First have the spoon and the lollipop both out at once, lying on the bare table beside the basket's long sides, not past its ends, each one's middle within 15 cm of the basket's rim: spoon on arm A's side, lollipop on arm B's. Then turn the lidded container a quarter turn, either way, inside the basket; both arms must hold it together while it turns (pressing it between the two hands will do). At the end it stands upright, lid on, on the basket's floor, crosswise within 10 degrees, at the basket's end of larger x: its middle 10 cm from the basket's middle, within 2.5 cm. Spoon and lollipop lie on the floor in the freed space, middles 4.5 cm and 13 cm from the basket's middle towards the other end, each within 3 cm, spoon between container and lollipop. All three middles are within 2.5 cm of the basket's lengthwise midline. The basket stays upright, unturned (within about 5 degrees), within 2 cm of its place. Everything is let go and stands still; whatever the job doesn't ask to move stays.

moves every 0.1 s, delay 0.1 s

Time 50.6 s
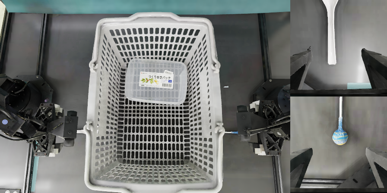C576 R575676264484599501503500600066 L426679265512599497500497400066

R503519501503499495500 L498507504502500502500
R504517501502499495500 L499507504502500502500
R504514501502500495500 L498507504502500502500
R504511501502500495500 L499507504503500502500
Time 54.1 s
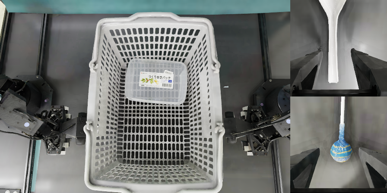C576 R576693263492600500502500600047 L427693266507600498501497400038

R507515504502501496460 L495513505502500503463
R508513504503501496460 L495510505502500502463
R508511504503501495468 L495508506503501502477
R509510504503500495477 L495507505503501503490
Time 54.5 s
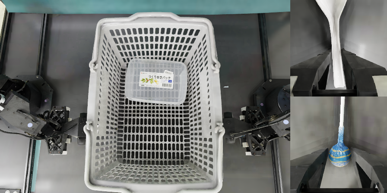C576 R576695263491600500502500600025 L427695266507600497501497400011

R508510504502500495477 L494507506503500503490
R508510503502500495477 L495507505503500503490
R509496504503501498490 L494492505503500501490
R510482504503500501490 L492476506502500500490
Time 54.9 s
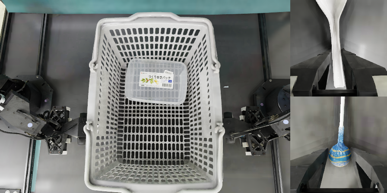C576 R576694264491600500503500600025 L426694266507600498502498400011

R511465503503500504490 L493456504502501498490
R510454501502500506490 L495444502501501497490
R508447500502499507490 L495438501502501496490
R506446500502499507490 L495437502502501496490
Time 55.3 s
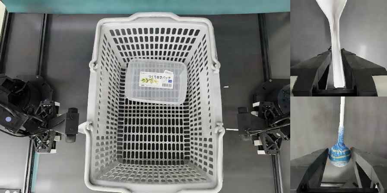C576 R579678265481598501503499600025 L424676267511599498502498400011

R504445499502499507490 L495436501502501496490
R503445498503499506490 L497436502502500495490
R501444498503499503490 L498435501502500495490
R499444497 L499435501502500495490
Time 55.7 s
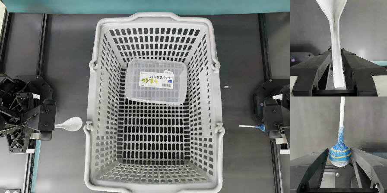C576 R581656265471596501502500600025 L422652267517598498501498400011

R497444497502500500490 L507435501502500495490
R496444497 L514436501501500494490
R495444496503500499490 L530443502503500495490
R495445495503499499490 L542450502505499497490
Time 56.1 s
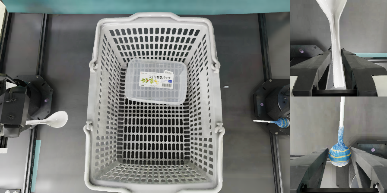C576 R581635266468595500504501600025 L424629267524597496500496400011

R494467494504499498490 L549467502505498500490
R495488493503499498490 L548480502505498502490
R495501492503499497490 L547489502505498503490
R495504492503499497490 L534494500504499502490
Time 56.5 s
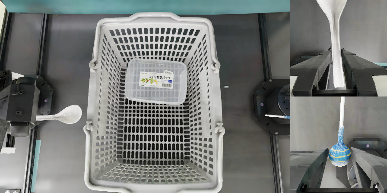C576 R581625267467595501504501600025 L437620268524597500501500400011

R494505491503499497490 L535498500504499501490
R494505491503499497490 L540500500504499502490
R495505491503499497490 L547501502504499502490
R494505491503499497490 L536502503503499501490
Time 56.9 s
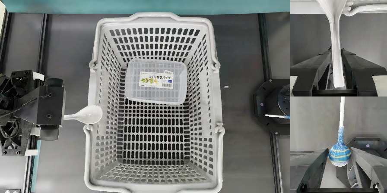C576 R581625267467595501504501600025 L451618268522597504501504400011

R494505492503499497490 L536503502503499501490
R495505492503499497490 L541504501503499501490
R495505492503499497490 L547504502504499502490
R495505492503499497490 L536504503503499501490
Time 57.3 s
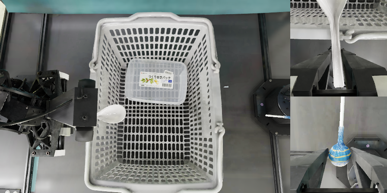C576 R581625267467595501504501600025 L462618268521598506501506400011

R495505491503499497490 L536507503503499501490
R494505491503499497490 L539510503504499501490
R494505491503499497490 L545513503504499502490
R495505492503499497490 L533510504504499501490
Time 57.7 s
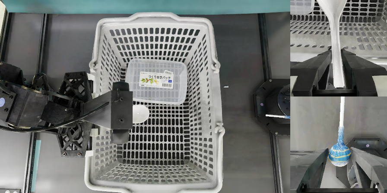C576 R581625267468595501504500600025 L474620268519598508501508400011

R495505491503499497490 L531515504503499501490
R495505492503499497490 L533521503504499501490
R494505491503499498490 L538527504504499502490
R495505491503499497490 L528519504503499501490
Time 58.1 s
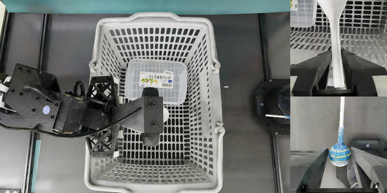C576 R581625267467595501504500600025 L484627268516598511501511401011

R494505491503499497490 L523524504502499502490
R494505492503499497490 L522530504501499503490
R495506492503499497490 L524537504501500504490
R495506492503499497490 L518527503501500503490
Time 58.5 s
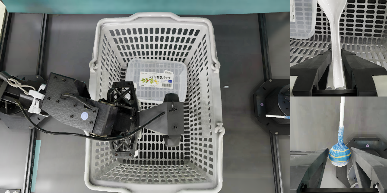C576 R581625267467595501504500600025 L491636269512599512501512401011

R495505492503499497490 L514529503501500503490
R495505492503499497490 L511535502501500503490
R495506492503499497490 L510543503501499504490
R495505492503499497490 L507534503502499503490
